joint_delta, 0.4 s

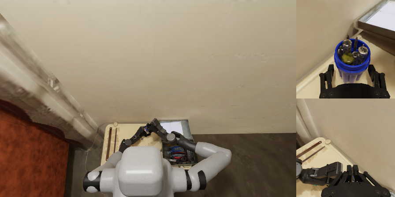R joints 42 53 -87 -110 56 5 -16, 404 -20 281, 60 65 -46, 73 -68 -1, 5. L joints -15 2 32 -31 -3 -25 -20, 440 -19 41, 62 -67 -41, -74 -68 0, 72. Camera -15 -25 1447, 50 0 -87, -1 -100 -1

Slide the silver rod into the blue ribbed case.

R500500500500500500500495 L478483502543501484502500
